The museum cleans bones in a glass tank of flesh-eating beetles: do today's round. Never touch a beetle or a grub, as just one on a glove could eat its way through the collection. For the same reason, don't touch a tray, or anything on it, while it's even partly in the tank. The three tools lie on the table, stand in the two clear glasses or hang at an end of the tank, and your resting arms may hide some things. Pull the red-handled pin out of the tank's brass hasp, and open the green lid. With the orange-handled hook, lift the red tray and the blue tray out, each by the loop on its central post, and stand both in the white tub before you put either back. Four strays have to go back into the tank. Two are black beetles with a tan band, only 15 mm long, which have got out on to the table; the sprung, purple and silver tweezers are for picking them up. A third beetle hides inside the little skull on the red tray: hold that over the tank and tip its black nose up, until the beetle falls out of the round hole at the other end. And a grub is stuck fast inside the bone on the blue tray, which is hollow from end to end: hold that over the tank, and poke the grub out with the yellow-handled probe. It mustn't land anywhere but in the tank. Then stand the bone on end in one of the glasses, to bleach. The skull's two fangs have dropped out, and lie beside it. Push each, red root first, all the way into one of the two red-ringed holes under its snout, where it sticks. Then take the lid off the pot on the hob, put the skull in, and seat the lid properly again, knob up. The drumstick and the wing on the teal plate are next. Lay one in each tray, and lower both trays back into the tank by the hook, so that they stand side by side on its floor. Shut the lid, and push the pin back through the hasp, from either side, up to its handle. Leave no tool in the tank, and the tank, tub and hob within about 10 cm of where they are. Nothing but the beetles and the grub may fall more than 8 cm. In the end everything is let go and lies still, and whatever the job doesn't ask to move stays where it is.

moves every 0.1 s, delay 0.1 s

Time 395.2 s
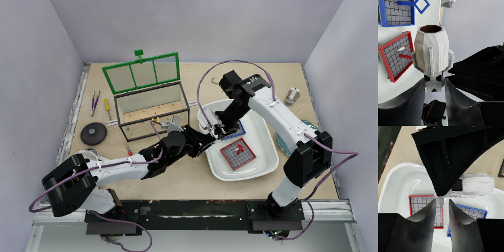C562 R526696344445578470452499588018 L522702344570534563529406518028

R528501511498501493500 L500498499
R523508507497500492500 L500498500
R519512505497500492500
R516514505497501492500
R515514505497501492500
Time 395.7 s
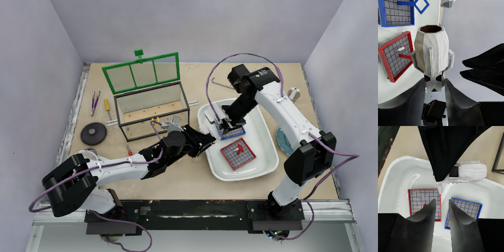C562 R529692346444578471451497587018 L522702344570533564529406518028

R515514506497501492500
R515514506497501492500
R515514506498502492500
R515514506498502492500
R515514507498502492500
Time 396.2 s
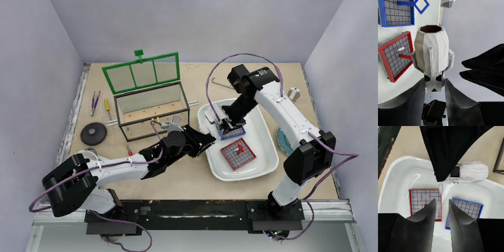C562 R529692346444578471451498587018 L522702344570533564529406518028

R515514507498502492500
R515514507498502492500
R515514507498502492500
R515514507498502492500
R514513506498502493500
R512510504499501493500
R509507501500500494500
R507505500501499495500
R507504500501499496500
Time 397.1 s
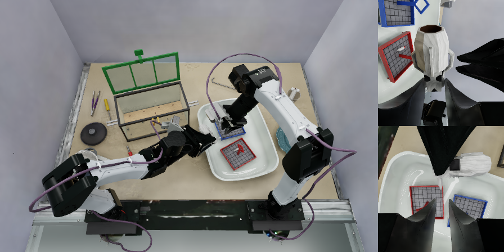C562 R531694347446579470453501588018 L522702344570533564529406518028

R506504500501499496500
R506504500501499496500
R506504500500500496500
R506504500500500496500
R506504500500500496500
R506504500501500496500
R506504500501500496500
R505504500500500497500
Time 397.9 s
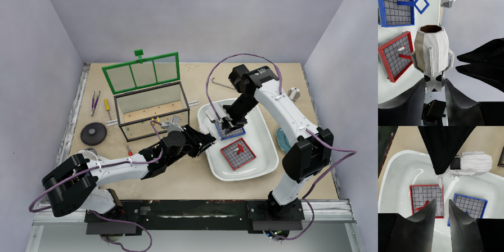C562 R532694347447579470453501588018 L522702344570533564529406518028

R504503500
R504503499
R504503499
R504503500
R504503500
R504503499
R504503500
R504503500
R504503500
R504503500
R513502505500501496500
R522501509500502494500
R522502515500508493500
R516501519500513494500
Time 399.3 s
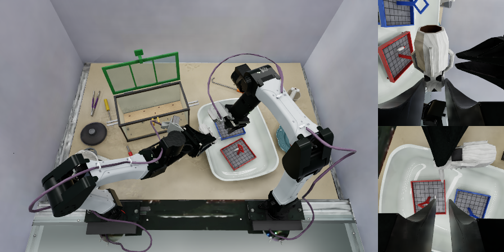C562 R535695349449581471455504589018 L522702344570533564529406518028

R513507515496520492500
R513512515493528490500
R513509523494535489500
R513505530495540489500
R514505526495543489500
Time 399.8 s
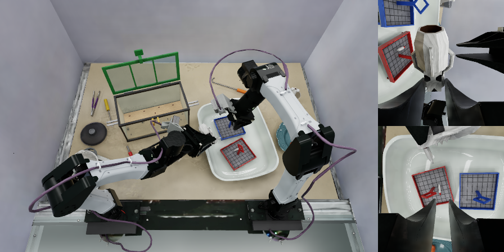C562 R541697354451584478479513597018 L522702344570533564529406518028

R515505520495544490500
R513507516495545491500
R512510512495546492500
R509511509496547493500
R507510508497547495500
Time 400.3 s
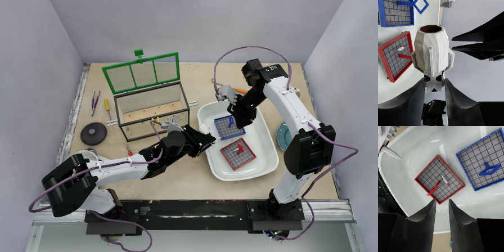C562 R546702358456589490529524592018 L522702344570533564529406518028

R506511507498548496500
R505511508499548496500
R505512509499548496500
R505511510499548496500
R505512510499548496500
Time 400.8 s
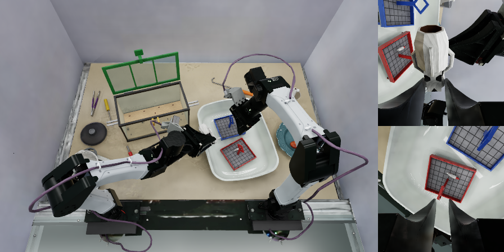C562 R549708356463593502573528563018 L522702344570533564529406518028

R506512509500548496500
R506512509500549496500
R506512509500549496500
R505512509500548496500
R503513508500547496500
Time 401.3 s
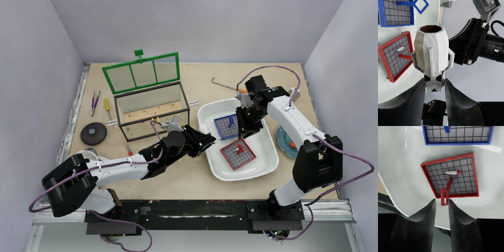C562 R552714354473596509595525520018 L522702344570533564529406518028

R504513507500547496500
R505513507500547495500
R507516507499547494500
R507521505498547493500
R509521501496547492500
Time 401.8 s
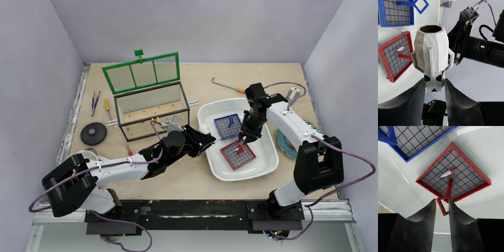C562 R554722352487599510591516463018 L522702344570533564529406518028

R510522497494547491500
R510521496495547491500
R511522495494546491500
R512519496495542491500
R512516499496537491500
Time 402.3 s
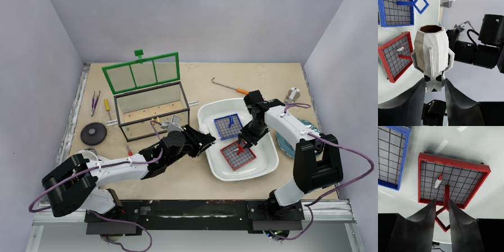C562 R556729349498600504562504421018 L522702344570533564529406518028

R512513500498529492500
R511511498498522493500
R509508498499515494500
R508506499500510495500
R502501503501505498500
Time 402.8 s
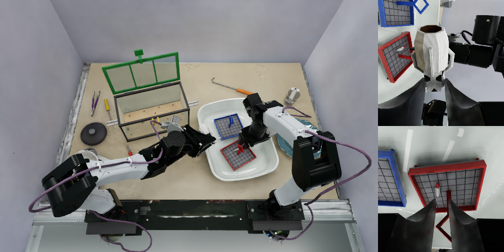C562 R557731349503600500538499408018 L522702344570533564529406518028

R497496507502501501500
R497496507
R498496507
R499496506
R500497505
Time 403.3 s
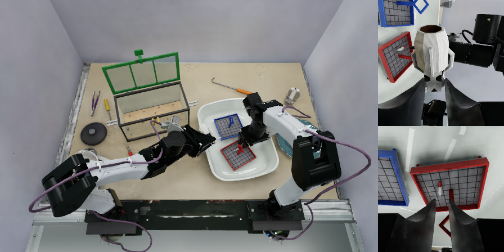C562 R557731350502600500537500407018 L522702344570533564529406518028

R500497505
R500497505
R500497505
R500498505
R500498505
R501498505
R501498505
R500498505
R500498505
R505507506503503497500
R509515507504505495500
R510518507504504495500
R511519505504502495500
R505509507503501498500
R500500507503500500500
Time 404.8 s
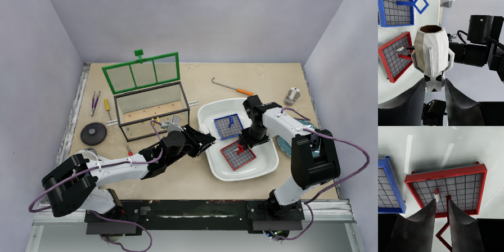C562 R558734349503600499535498406018 L522702344570533564529406518028

R499498507
R499498507
R499498508503500500500
R499498508503500500500
R499498508503500500500
R500498508503500500500
R500498508503500500500
R500498508503500500500
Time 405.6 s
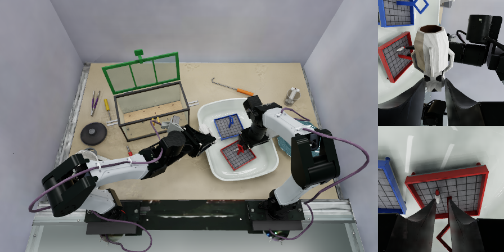C562 R558735349502600499535499406018 L522702344570533564529406518028

R500498507503499500500
R500499507
R500499507
R500499507
R499499507
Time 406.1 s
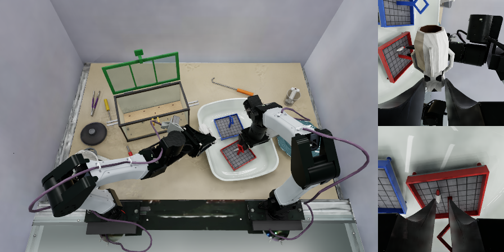C562 R558735349502600499536499407018 L522702344570533564529406518028

R499499507
R500499506
R500499505
R500499505
R500499505
R500499505
R500499505
R500499505
R500499505
R500499504
R500500502
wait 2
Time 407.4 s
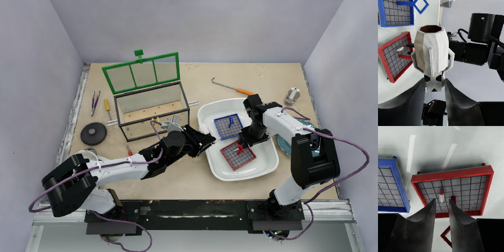C562 R557734351501600501536501407018 L522702344570533564529406518028

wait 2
R501502500
R501504501
R501503501
R501503501
R502502500
hold
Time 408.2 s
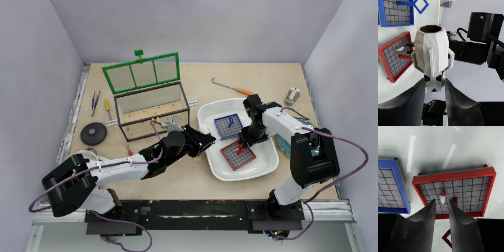C562 R557735351501600501536501407018 L522702344570533564529406518028

hold
R502501499
R502501499
R502501499
R502501499
R502501499
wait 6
R500505499
R500509499
R500513499
R500516498
R500512498
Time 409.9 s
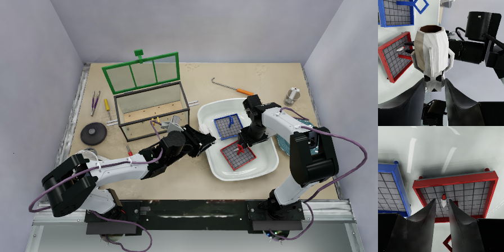C562 R558737352502600501536501407018 L522702344570533564529406518028

R500507499
R500503500
R500502499
R500502498
R500502498
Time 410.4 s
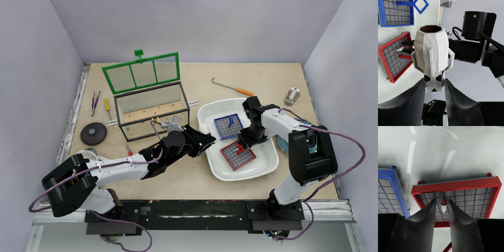C562 R557739352502600502536501407018 L522702344570533564529406518028

R500502498
R500502498
R500502498
R500502497
R500502498
R500502498
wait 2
R499496502
R498491505501501500500
R498491506501501500488
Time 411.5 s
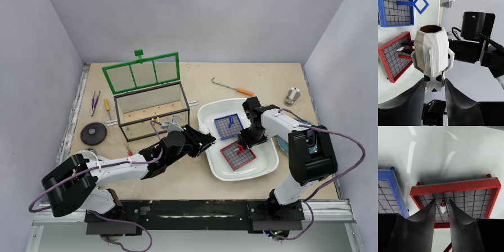C562 R558739351502600502536501407018 L522702344570533564529406518028

R498491507501501500488
R498492506501501500492
R499493503
R499494502
R499494502
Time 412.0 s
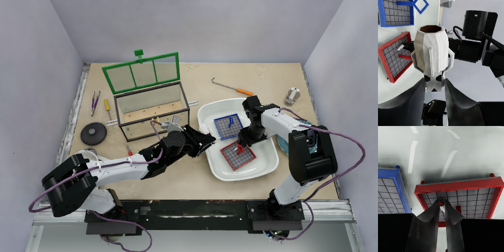C562 R557738353502600503536502407007 L522702344570533564529406518028

R500498500
R500501497499500500500
R500502497
R500501497
R500501497
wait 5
R499494502500498500500
R499488505501495500500
R501488509501488500500
R503489513501482500500
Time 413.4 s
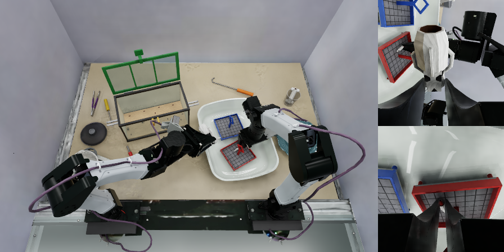C562 R558738352502600502538501407007 L522702344570533564529406518028

R502491515501476501500
R502494514500473502500
R500496514501476502500
R498497516503480503500
R497496513503487503513
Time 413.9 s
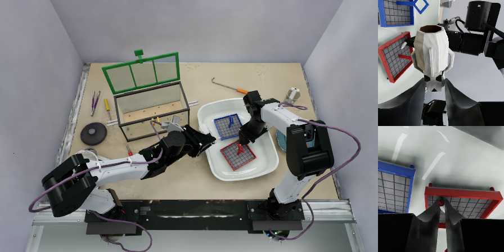C562 R559738356502600503559501419007 L522702344570533564529406518028

R495495511504492504513
R495493511504496504511
R495493512504498504500
R495493512504499503500
R495493511504499503500
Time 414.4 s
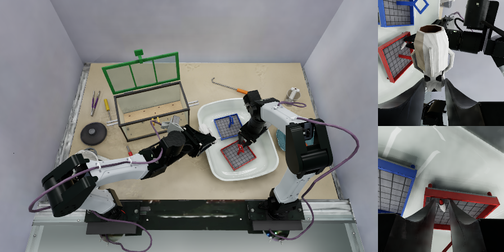C562 R560738356501600502566501425019 L522702344570533564529406518028

R495493512504499503500
R499497506502500501500
R502501500500501499500
R502501501
R502501501
R502500501
R502500501
R502500501
R502500501
R502500501
R502500501
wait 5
R495495501504495500500
R490491500507491500500
R488491498507487499500
R485491497507485499500
R484492498507485500500
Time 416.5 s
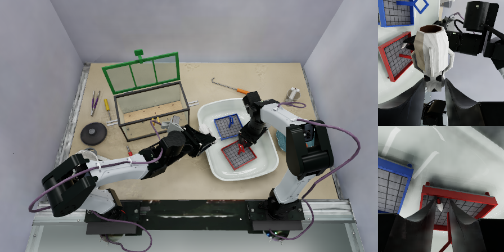C562 R560738355503600503569500427019 L522702344570533564529406518028

R486495498506486500500
R492499497502491501500
R495502498499495501500
R496500499499497501500
R496500500500497501500
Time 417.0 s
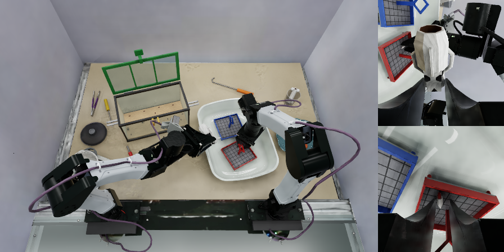C562 R558739353505600505575500434019 L522702344570533564529406518028

R495499500500497501500
R495499500500497502500
R496499500500497501500
R495499500500497501500
R495499500500497501500
R495499500500497501500
R496499500500497501500
R496499500500497501500
R495499500500497502500
R495499500500497501500
R495499500500497501500
R495499500500497501500
R495499500500497502500
R495499500500497501500
R496499500500497501500
R496499500
R496499500500497501500
R496499500
R496499500
R496499500
R496499500
R489499500501498504500
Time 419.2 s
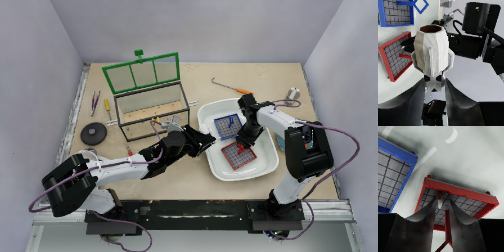C562 R558739353505600505576500435019 L522702344570533564529406518028

R482498500501497506500
R490499500500499504500
R499499500500502501500
R504499502
R504499502500503500500
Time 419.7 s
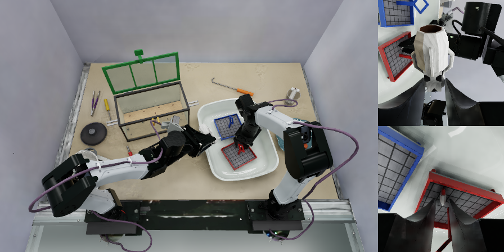C562 R556739352503600505578501438019 L522702344570533564529406518028

R503499502
R503499502
R503499502
R503499502
R503499502
R503499502
R502499502
R502499502
R501499502
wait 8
R499499501501501500480
R499499501501501500480
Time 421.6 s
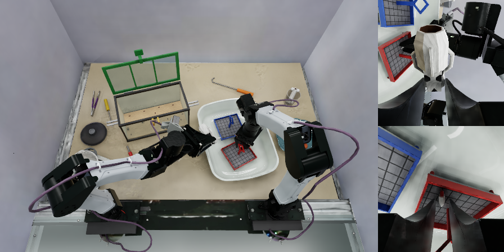C562 R556739352503600505577501437015 L522702344570533564529406518028

R499499501501500500488
R500499500500500500494
R500499500500500500494
R500499500500500500494
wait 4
R498481508505498501494 L499497499503501502490
R497462516508497502494 L498494498506503505490
R499445515508497502494 L498494498512507510490
